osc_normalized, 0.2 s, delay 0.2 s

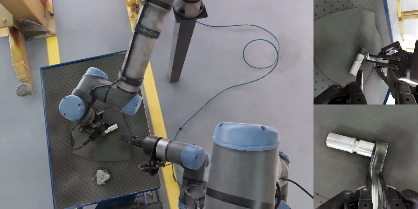R 549 19 23, 0 3 -100, 86 51 2, 13. L 420 123 123, 74 -40 -54, 47 -28 84, 37. Camera 314 215 995, -5 -23 -97, -98 21 0

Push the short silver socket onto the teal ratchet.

[-0.001, -0.001, 0.003, 0.000, 0.000, 0.000, 0.05, 0.000, 0.000, 0.000, 0.000, 0.000, 0.000, 0.17]
